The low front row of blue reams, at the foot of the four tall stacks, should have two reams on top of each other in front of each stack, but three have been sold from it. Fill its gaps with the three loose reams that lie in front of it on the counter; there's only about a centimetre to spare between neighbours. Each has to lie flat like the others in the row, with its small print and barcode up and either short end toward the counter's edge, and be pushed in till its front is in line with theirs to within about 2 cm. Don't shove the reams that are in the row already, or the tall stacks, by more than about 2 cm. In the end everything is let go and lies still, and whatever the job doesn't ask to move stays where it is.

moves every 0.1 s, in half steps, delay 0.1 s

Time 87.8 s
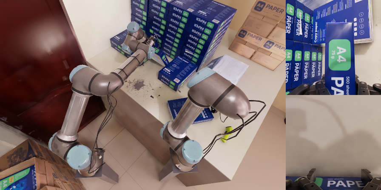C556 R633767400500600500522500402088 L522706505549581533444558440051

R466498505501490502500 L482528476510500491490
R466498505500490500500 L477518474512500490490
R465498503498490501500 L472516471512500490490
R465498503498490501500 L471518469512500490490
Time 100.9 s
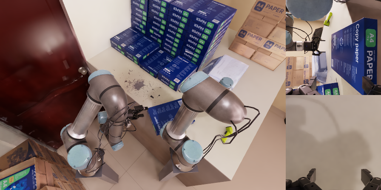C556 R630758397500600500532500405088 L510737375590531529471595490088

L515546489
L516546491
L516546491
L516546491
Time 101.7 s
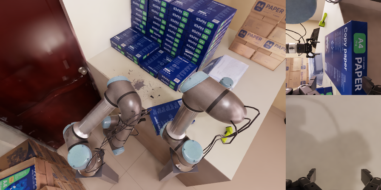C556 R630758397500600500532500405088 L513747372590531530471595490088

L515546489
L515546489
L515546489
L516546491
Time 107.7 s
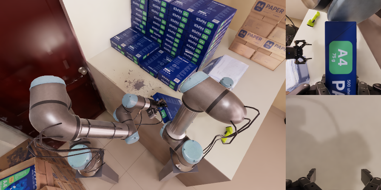C556 R630758397500600500532500405088 L537720375569569523435573479050

L535454510495500516490
L535454512495500516490
L535454512495500516490
R496502501 L537454511495500516490
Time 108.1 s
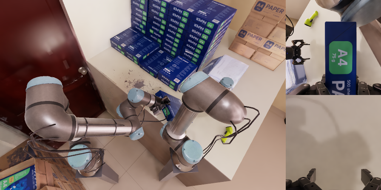C556 R631758397500600500532500405088 L541716376563575521429566477050

R494504502 L537454511495500516490
R494504502 L535454512495500516490
R494504502 L535454512496500514490
L533456512496500514490
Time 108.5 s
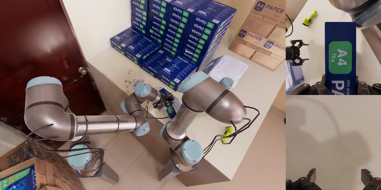C556 R630758397500600500532500405088 L545711377557580519424560475050

L533456512496500514490
L533456511496500514490
L533452512497500511490
L533450511497500511490
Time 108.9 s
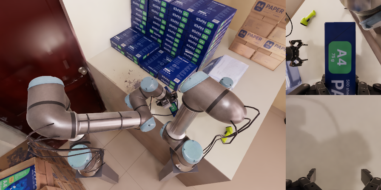C556 R630758397500600500532500405088 L548707378551584517420554474050

L526456510499500509490
L521464508498500507490
L517474507
L512480505
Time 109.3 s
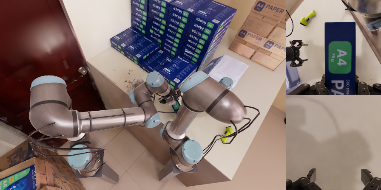C556 R630758397500600500532500405088 L551703379547587516417550473050

L509484503
L508488504
L505488503
L505490503
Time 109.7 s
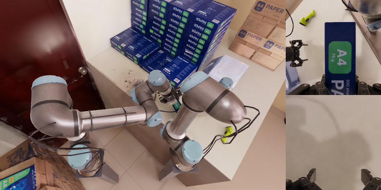C556 R630759397500600500532500405088 L552702379546588515417548473050

L505490503
L505492503
L503494501
L503496501
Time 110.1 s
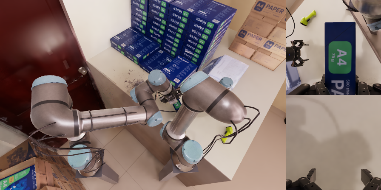C556 R630759397500600500532500405088 L552701379547587516417549473050

hold
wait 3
L490500509500498500490
L483500520
L478500528500494500490
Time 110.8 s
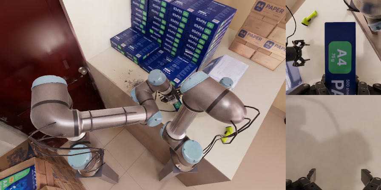C556 R630759397500600500532500405088 L552701380547587516418550473050

L473498534500494500490
L470498537500492500490
L468498538500492500490
L469498539500494500490
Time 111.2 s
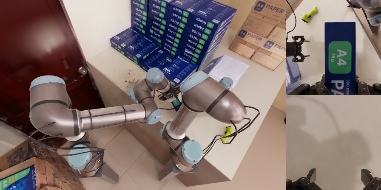C556 R630758397500600500532500405088 L550701384547587517418550471050

L467498540500494500490
L467498540500494500490
L467498540500494500490
L468498538500492500490
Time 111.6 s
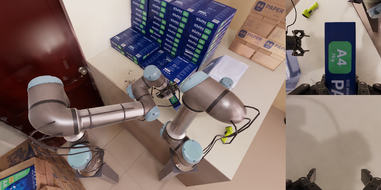C556 R630758397500600500532500405088 L546700388546587519419550469050

L468498538500492500490
L468498538500492500490
L469498539500494500490
L469498539500494500490
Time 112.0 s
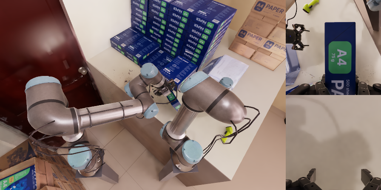C556 R630758397500600500532500405088 L542700393546587520420550466050

L469498539500494500490
L469498539500494500490
L469498539500492500490
L469498539498492501490
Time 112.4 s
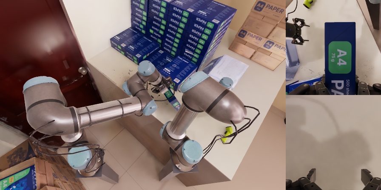C556 R630758397500600500532500405088 L538700398546586522422550464050

L469498539498492501490
L469498539498494501490
L469500539498494501490
L470500539500494500490
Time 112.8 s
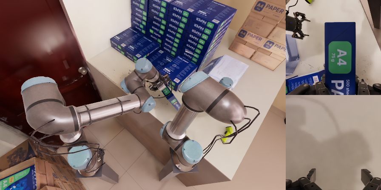C556 R630758397500600500532500405088 L535699403545586523423550461050

L470500539501494502490
L470500539501494502490
L471500541500492500490
L469500541500492500490
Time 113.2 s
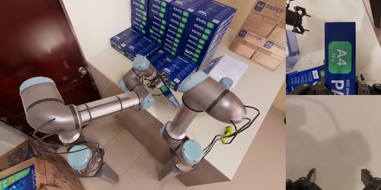C556 R630758397500600500532500405088 L531699408544586524424550459050

L469500541500492500490
L469500541498494501490
L471500541500494500490
L470500539498494501490
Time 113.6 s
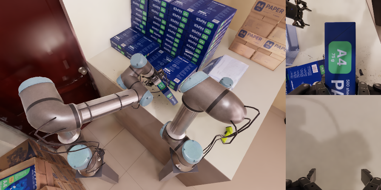C556 R630758397500600500532500405088 L527698413544586526425551457050

L469500539498494501490
L469500539498492501490
L469500539500492500490
L470500539500492500490
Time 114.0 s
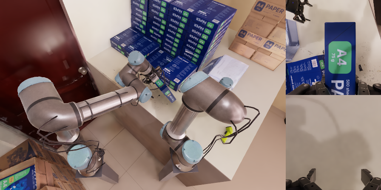C556 R630758397500600500532500405088 L524698418543586526427550455050

L470500539500494500490
L471500541500494500490
L471500541500494500490
L471500541500494500490
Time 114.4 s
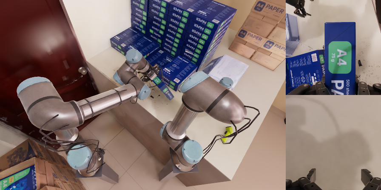C556 R630758397500600500532500405088 L521698422542586528428551453050

L470500539498494501490
L469500539498492501490
L469500539499492503490
L469500539499492503490
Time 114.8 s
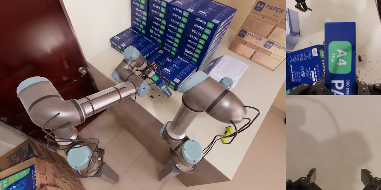C556 R630758397500600500532500405088 L517697427542586529429551451050

L469500539501494502490
L469500539500494500490
L469500541500494500490
L469500541500494500490
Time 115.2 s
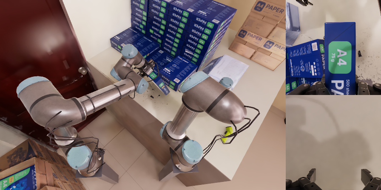C556 R630758397500600500532500405088 L513697431540586530430550449050

L471500541500494500490
L470500539498492501490
L470500539498492501490
L470500539498492501490
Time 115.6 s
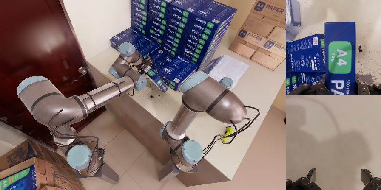C556 R630758397500600500532500405088 L509697437540586532432551447050

L470500539498492501490
L470500539500494500490
L470500539500494500490
L469500539500494500490
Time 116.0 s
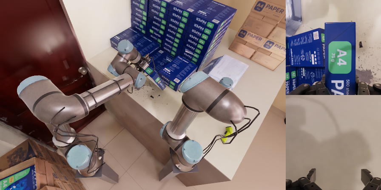C556 R630758397500600500532500405088 L506696442539586533434551445050

L469500539500494500490
L469500539498494501490
L470500539498492501490
L470500539498492501490
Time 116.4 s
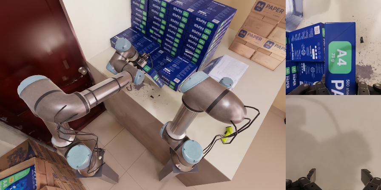C556 R630758397500600500532500405088 L503696446538586534435551443051

L470500539498492501490
L470500539500492500490
L469500539500494500490
L469500539500494500490
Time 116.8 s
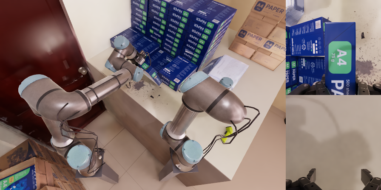C556 R630758397500600500532500405088 L499696451537586535437551441051

L469500539500494500490
L470500539498494501490
L470500539498494501490
L478500530
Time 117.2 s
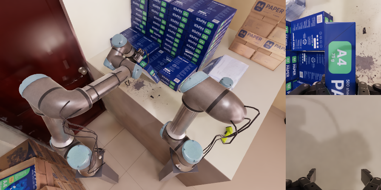C556 R630758397500600500532500405088 L495695456536586536439551439051

L478498528
L479496528500496500490
L479494528
L483494524
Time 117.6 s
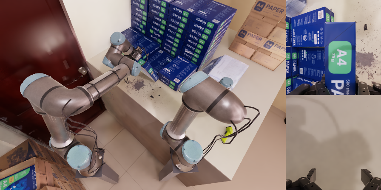C556 R630758397500600500532500405088 L493695459535586536440551438051

L481490525
L481486525
L478480528
L478476530
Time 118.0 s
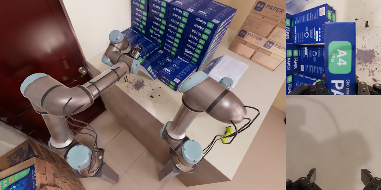C556 R630758397500600500532500405088 L490693463535586537441551438051

L476474531
L476474531
L482482523
L486488515
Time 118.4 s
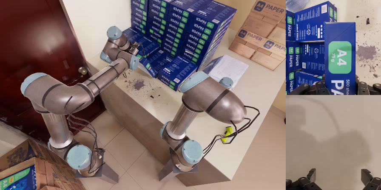C556 R630758397500600500532500405088 L487690467535586537441551438051

L492496509
L497500503
hold
hold
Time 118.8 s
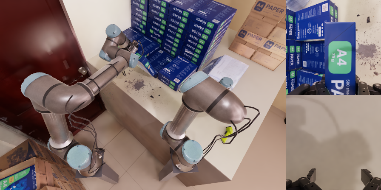C556 R630758397500600500532500405088 L487689468535586537440551438051

hold
L509502508498498501490
L518500515
L526500523496498501490
L533500529
L536502533
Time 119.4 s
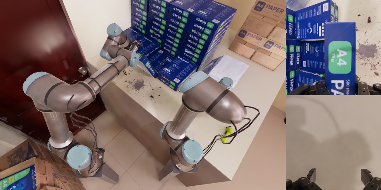C556 R630758397500600500532500405088 L488689470535587536441550437051

L534502535
L534502535501500497490
L536504535
L536504535
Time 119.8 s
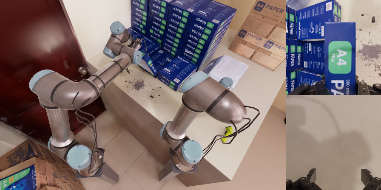C556 R630758397500600500532500405088 L492690473534587536441550436051

L539502536
L539502536
L537502536
L536502535
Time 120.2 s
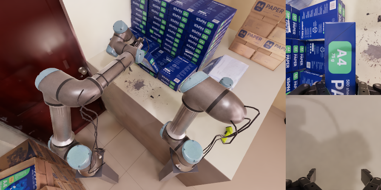C556 R630758397500600500532500405088 L496690478535586536441551437051

L536504535
L536502535502500499490
L536504535
L536504535
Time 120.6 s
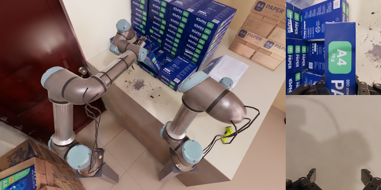C556 R630758397500600500532500405088 L500690482536586536441551437051

L536504535
L536504535502500499490
L537502536
L537502536501500497490
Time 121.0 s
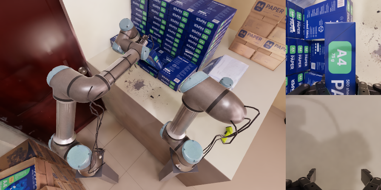C556 R630758397500600500532500405088 L505691487536586537441551437051

L537502536
L536502535
L536504535501500497490
L538504534
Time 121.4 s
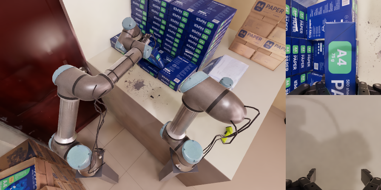C556 R630758397500600500532500405088 L508691491536585537442552437051

L536504535
L538502534504500499490
L538502534
L536502535
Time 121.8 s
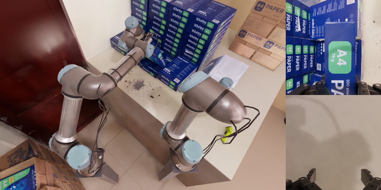C556 R630758397500600500532500405088 L512692495537585537442553438051

L536502535
L536504535
L536504535501500497490
L536504535
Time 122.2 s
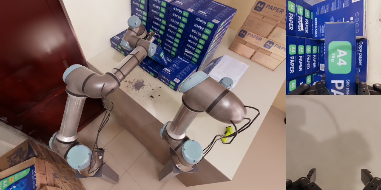C556 R630758397500600500532500405088 L516693499537585538442553438051

L536510533503500497490
L536514533504500494490
L532516528506500494490
L517518513508500493490
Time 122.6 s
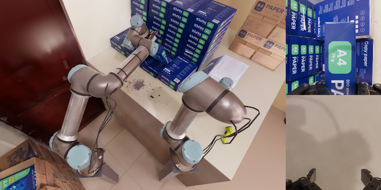C556 R630758397500600500532500405088 L520694504538584539443555439051

L504518499510500491490
L491522486510500491490
L482522476510500491490
L476516472512498490490
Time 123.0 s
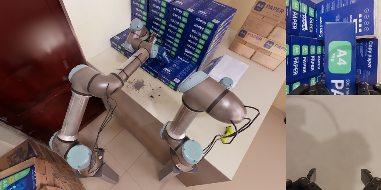C556 R630758397500600500532500405088 L521697504541581541444558441051

L474518471512498490490
L471522469512498490490
L471522467512498490490
L471524467512500490490
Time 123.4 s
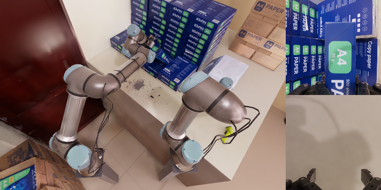C556 R630758397500600500532500405088 L519700501544577546447563443051

L469526468512500490490
L469526468511500488490
L471528467511500488490
L471528467511500488490
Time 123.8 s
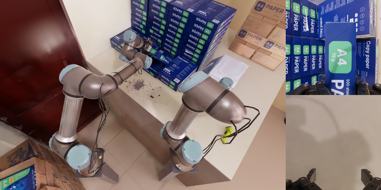C556 R630758397500600500532500405088 L515703497548572550451569447050

L471530467513500487490
L471530467513498487490
L471532469513498487490
L471532469513498487490
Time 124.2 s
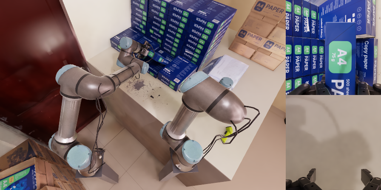C556 R630758397500600500532500405088 L512706494552567554454574451050

L471532469513500487490
L472534471513500487490
L474534471515500487490
L474536471515500487490
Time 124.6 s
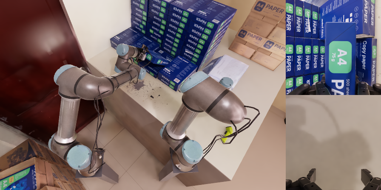C556 R630758397500600500532500405088 L509710491555561557459579455050

L474536473515500487538
L476538472515500487538
L477540474515500487538
L478542476510500491538
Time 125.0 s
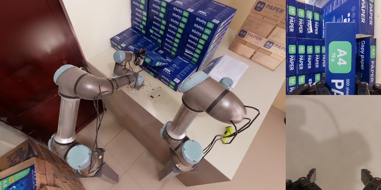C556 R630758397500600500532500405088 L506713488558553561463585461057

L480550477504500494531
L481554479501500497515
L486556483
L489558487
